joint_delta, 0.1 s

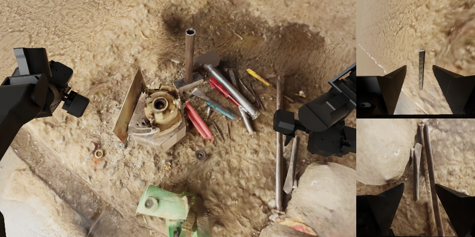R joints 27 71 41 -48 -13 -38, -13 -248 66, -21 22 -95, 84 54 -6, 65. L joints 30 141 121 -33 -17 36, 548 196 63, 63 -5 -77, -69 -49 -53, 56. Camera 63 101 592, 33 -24 -91, -61 -79 -1

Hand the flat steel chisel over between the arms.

R500500500500500500499 L501501499500500501500
